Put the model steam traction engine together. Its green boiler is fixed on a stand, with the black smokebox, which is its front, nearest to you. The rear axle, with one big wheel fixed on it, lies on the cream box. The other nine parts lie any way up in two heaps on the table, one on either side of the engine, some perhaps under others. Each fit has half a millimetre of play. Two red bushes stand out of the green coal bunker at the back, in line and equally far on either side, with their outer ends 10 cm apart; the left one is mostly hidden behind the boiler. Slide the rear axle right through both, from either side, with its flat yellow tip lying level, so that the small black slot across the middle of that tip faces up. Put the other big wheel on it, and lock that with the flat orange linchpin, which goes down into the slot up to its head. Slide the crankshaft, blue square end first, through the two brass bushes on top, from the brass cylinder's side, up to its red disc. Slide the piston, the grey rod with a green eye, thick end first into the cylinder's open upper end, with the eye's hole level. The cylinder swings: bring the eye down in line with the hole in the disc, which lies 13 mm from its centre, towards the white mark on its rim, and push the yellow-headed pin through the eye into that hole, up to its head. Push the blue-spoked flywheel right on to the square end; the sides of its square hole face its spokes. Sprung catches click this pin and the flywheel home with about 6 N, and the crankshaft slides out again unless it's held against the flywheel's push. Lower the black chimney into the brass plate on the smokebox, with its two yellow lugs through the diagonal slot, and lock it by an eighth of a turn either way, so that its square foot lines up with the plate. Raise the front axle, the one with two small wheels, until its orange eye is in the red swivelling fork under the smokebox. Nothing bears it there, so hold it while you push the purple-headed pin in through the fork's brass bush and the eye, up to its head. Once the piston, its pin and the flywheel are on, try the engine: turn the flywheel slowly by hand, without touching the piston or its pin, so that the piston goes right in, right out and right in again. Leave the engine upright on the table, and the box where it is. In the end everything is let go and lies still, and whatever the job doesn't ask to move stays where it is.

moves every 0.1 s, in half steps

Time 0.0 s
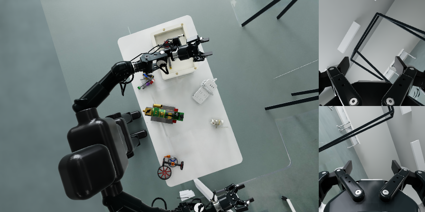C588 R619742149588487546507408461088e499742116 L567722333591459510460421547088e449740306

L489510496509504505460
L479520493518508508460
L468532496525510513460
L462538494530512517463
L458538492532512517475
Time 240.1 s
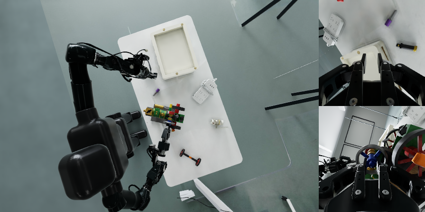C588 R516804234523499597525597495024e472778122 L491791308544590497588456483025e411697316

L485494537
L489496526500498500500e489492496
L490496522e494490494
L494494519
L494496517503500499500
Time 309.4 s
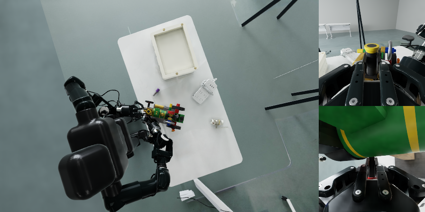C588 R479835248462570561578559481015e504752158 L486792253600503497503500600021e375769291

R500486500
R500486500
R500490500
R500492500e506484506
R500494500e506482506
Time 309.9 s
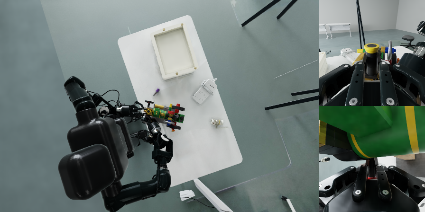C588 R479832248462570561578560481015e505749158 L486792253600503497503500600021e375769291

R500492500
R500492500
R500494500
R500494500
R500494500
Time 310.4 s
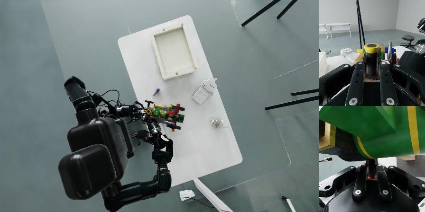C588 R479830248462570561578559481015e505748158 L486792253600503497503500600021e375769291

R500492500
R500492500
R500494500
R500494500e504486506
R499492502e504484506
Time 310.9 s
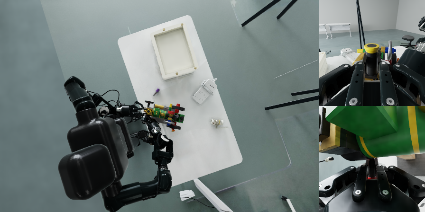C588 R479829247462570560578559481015e506746158 L486792253600503497503500600021e375769291

R501490503
R500500500
R500500500500500500490
hold
hold
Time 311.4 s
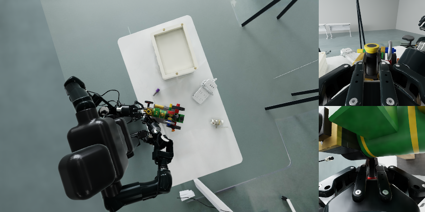C588 R479829247462570560578559481015e506745158 L486792253600503497503500600021e375769291

hold
hold
R501502504
R501502509
R500502506
hold
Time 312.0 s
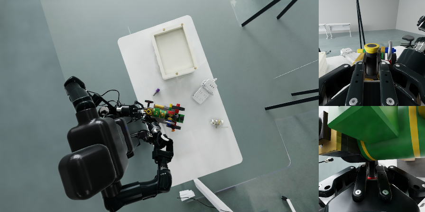C588 R479829248462570560579559481015e506745159 L486792253600503497503500600021e375769291

hold
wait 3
L500502500500500500514
L500502500500500500514
L500500500500500500512
L501492498
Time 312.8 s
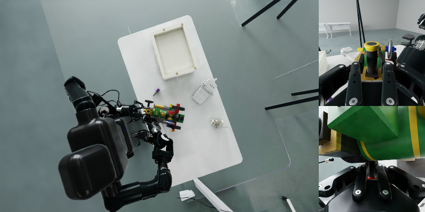C588 R479829248462570560579559481015e506746159 L486793253600504498502500600033e375768291

L500494500
hold
hold
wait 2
L474498502
L446498503
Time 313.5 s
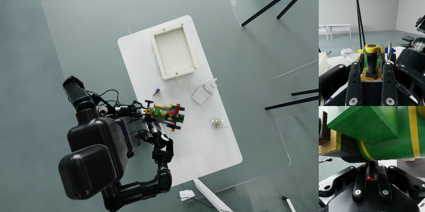C588 R479829248462570560579559481015e506746159 L482791253600502497503500600034e373766292

L448512510512510508500e458448513
L463520517521522513500e471438530
L477520530525524513500
L482522534525526513500
L489522532526526511500
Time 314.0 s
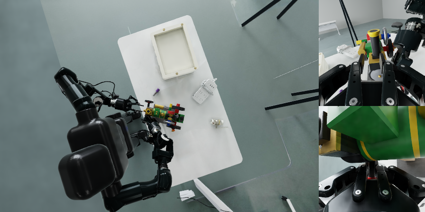C588 R479829248462570560579559481015e506746159 L475796258597514480522484596034e370752301

L493522534526526511500e517446544
L495524534525526513500e521448539
L496524537528526511500
L496524537528526511500
L498524537526526511500
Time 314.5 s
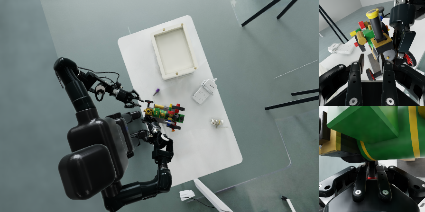C588 R479829248462570560579559481015e506746159 L473803266587531462547467582034e376739312

L501524536526526511500
L502522539526526511500
L502522537526526511500
L504524537526526511500
L509524537526524511500
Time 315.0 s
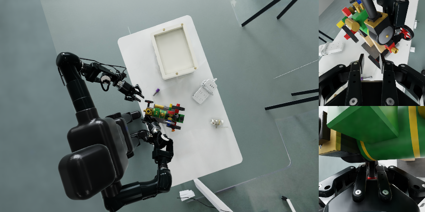C588 R479829248462570560579559481015e506746159 L472810274572550451569458559034e383732317

L511522537527524509500
L514522532525526508500
L518524534525526508500
L524522529525524508500
L525522525524524510500
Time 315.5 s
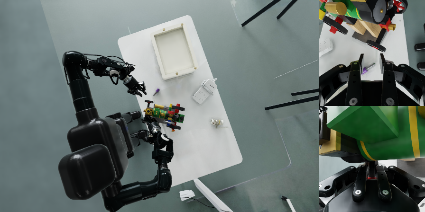C588 R479829248462570560579559481015e506746159 L474817282554567450584456530034e390735319

L528522522524524510500
L531520521525524508500
L533520515523526508500e562512510
L535520514522526510500e571508509
L537518515524526510500
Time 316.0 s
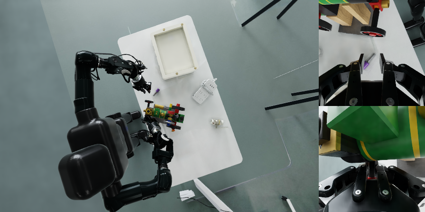C588 R479829248462570560579559481015e506746159 L480824287534583456592462500034e404739321

L540518511525526508500
L537518508525526508500
L538518513524526510500
L537518515524528510500
L540516513525528508500
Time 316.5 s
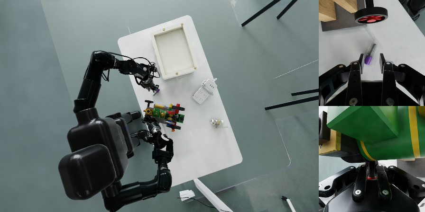C588 R479829248462570560579559481015e506746159 L487830291516594469592474471034e427734319

L537518510525528508500
L535520510524528510500
L533524509526526511500e594480451
L535524510526526511500
L530526506524528510500
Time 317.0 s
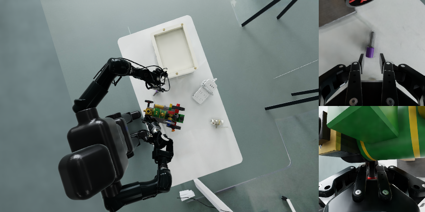C588 R479829248462570560579559481015e506746159 L494836294501599489584493446034e447730309

L524526504520524509500
L515518501515516507500
L509516499508508503500
L504516499
L500518500e520498479
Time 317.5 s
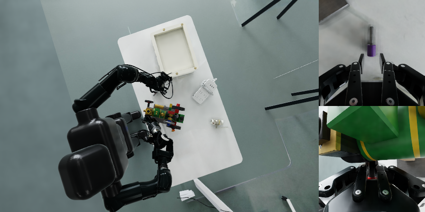C588 R479829248462570560579559481015e506746159 L497841295497600497579500438034e456732302

L500516500e523494476
L505512504
L506512500
L501514498
L498510499e514498484
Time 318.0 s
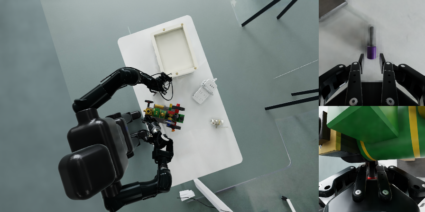C588 R479829248462570560579559481015e506746159 L497844295497600497578501438034e458732298

Le513494485
L506498502
L504498499
hold
hold
L503506499500502500500
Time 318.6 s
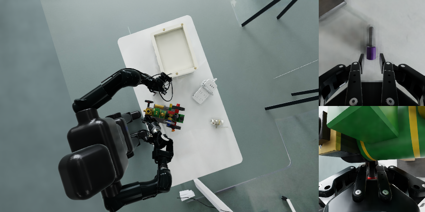C588 R479829248462570560579559481015e506746159 L497845295497600497578501438034e460732296

L504512499
L500512500
L500512500e513504481
L500514500e513504479
L501512503
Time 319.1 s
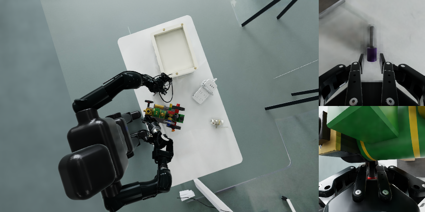C588 R479829248462570560579559481015e506746159 L497848295497600497578501437034e462733293

L500512500
L498514499
L498512499
L498510499e507506485
L500510500e510504484
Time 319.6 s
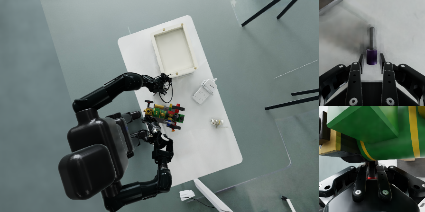C588 R479829248462570560579559481015e506746159 L497850295497600497578501438034e462735292

L502504501
hold
L498502499502500501466
L500502500500500500466
L499500497500500500479
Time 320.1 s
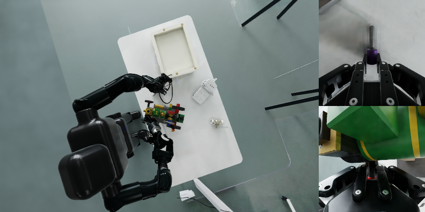C588 R479829248462570560579559481015e506746159 L497851295497600498578501437021e463736291

L500500500500500500480
L500500500500500500480
hold
hold
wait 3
L497472501
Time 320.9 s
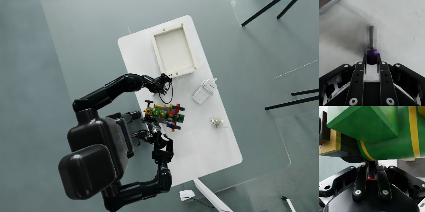C588 R479829248462570560579559481015e506746159 L497850295497600498578501437021e463735291

L497444501
L494436511499482504490
L484444516495468509490
L476456521492464510490
L471462524492464510490e493466508
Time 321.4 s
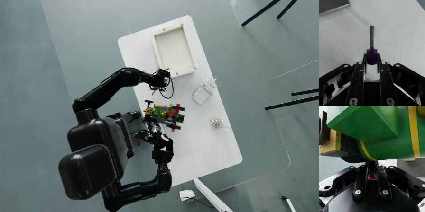C588 R479829248462570560579559481015e506746159 L492838297491599492589505456021e461724296

L464468526492464510490e494468504
L463470530497466509490
L456474519494464511490
L454476512492464510490
L451480501492462510490e489472507
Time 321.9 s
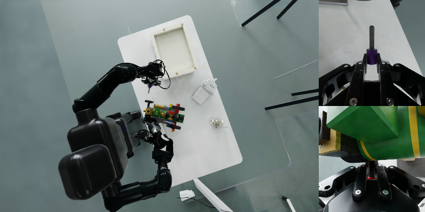C588 R479829248462570560579559481015e506746159 L481831300486597481598512487021e457718300

L449484495494464511490
L450490485494466511490
L452492480494464511490
L453494476494464511490
L455496472492464510490e493486502
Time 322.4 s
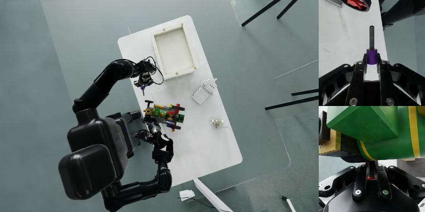C588 R479829248462570560579559481015e506746159 L469829295484594470596522519021e453713302

L455498470492464510490e496488501
L455498472494466511490
L457498471492464510490
L455498470492462510490
L455500470494462511490
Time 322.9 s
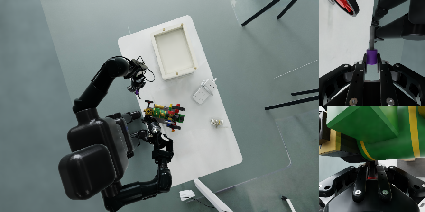C588 R479829248462570560579559481015e506746159 L458829287487591460582533547021e450711305

L453500470492464512490
L458498467492464512490
L459500465492462510490
L463500458492464510490
L466500457494464513490
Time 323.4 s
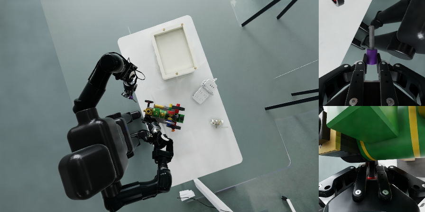C588 R479829248462570560579559481015e506746159 L448829277493587450558544568021e444711310

L479498451492464512490
L488498447492464510490
L499500447492464510490
L506498445492464510490
L504500468496480507490
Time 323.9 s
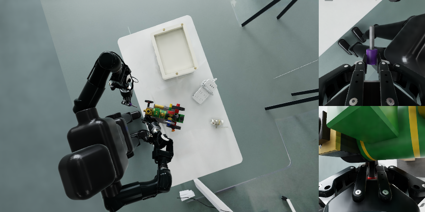C588 R479829248462570560579559481015e506746159 L448828266502583445531552580021e442713312

L507500473496484505490
L516502472496478505490e493514508
L513502468494480506490e493516508
L508502484496488505490
L511504493499494502490
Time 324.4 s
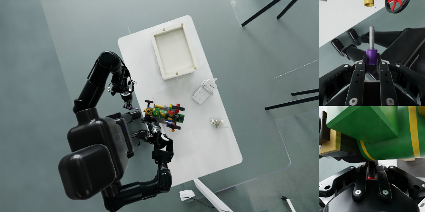C588 R479829248462570560579559481015e506746159 L450829259507581442516556581021e441716313

L516506495
L516506495500498500490
L514504496
L514504496500496500490
L514504496
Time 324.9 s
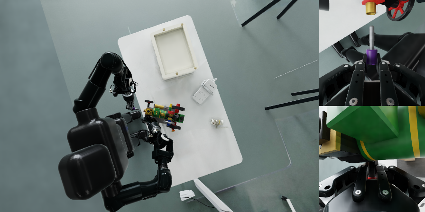C588 R479829248462570560579559481015e506746159 L454830258508581442513557581021e443717312

L511504497
L506502500
hold
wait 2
L506502500
R501502498 L511502497499498502490
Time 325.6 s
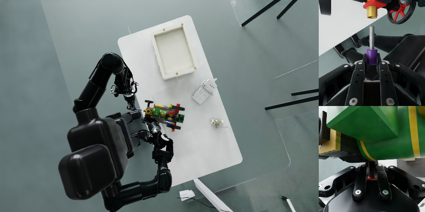C588 R479829248462570560579559481015e506746159 L456830258508581442513556582021e444717312

L514502496
L513502498
L509500499
L505500497
L505500497
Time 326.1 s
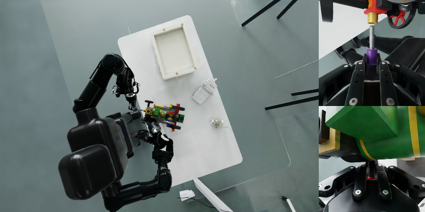C588 R479829248462570560579559481015e506746159 L458831257508581442512557581021e445718311

L507500498
L507500498
L509498499
L509498499
L509500499
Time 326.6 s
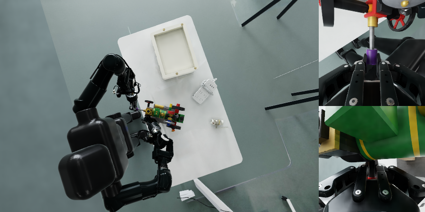C588 R479829248462570560578559481015e506746159 L459831257508581442512557581021e445718310

L511500497
L516500497
L520500498
L500500500500500500490
L500500500
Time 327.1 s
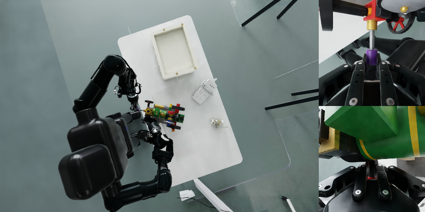C588 R479829248462570560578559481015e506746159 L460831256507581442512557581021e446718310

hold
hold
hold
L506500500499502502490
L513498500501504503490
L516498501501504503490
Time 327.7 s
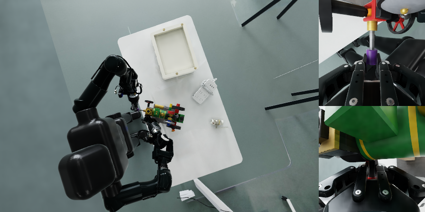C588 R479829248462570560578559481015e506746159 L461831256504581442512557581021e447718309

L515498501
L515500499
L513500500
L511500499
L508500501
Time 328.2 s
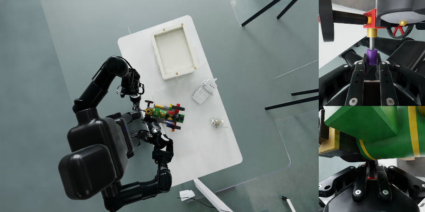C588 R479829248462570560578559481015e506746159 L463831256503581442512557581021e449718308

L508500501e494504506
L508500501e494504506
L506500500
L506500500
L508500501
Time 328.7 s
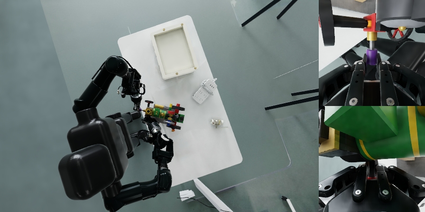C588 R479829248462570560578559481015e506746159 L464831256503581442512557581021e448719308

L511500499
L511500499
L509500499
L508500501
L508500501
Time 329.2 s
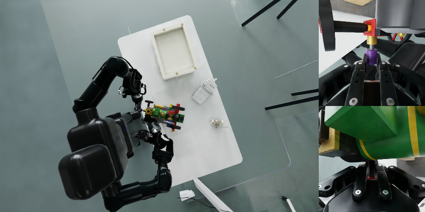C588 R479829248462570560578559481015e506746159 L466831256503581442512557581021e449719308

L508500501e494506506
L508500501e494506506
L508500501
L508500503
L508500503
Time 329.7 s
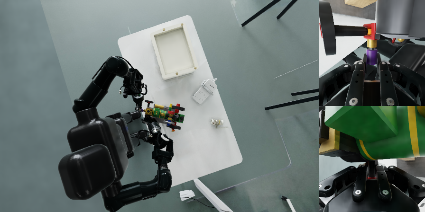C588 R479829248462570560578559481015e506746159 L467831255503581442512557581021e449720308

L506500502
L506498500
L507498498
L507500498
L507500498
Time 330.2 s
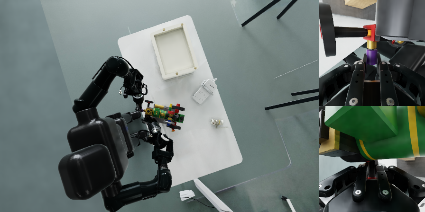C588 R479829248462570560578559481015e506746159 L468831255503581442512557581021e449720308

L507500498
L506500500
L506500502e492506506
L506500502e491506508
L508500501
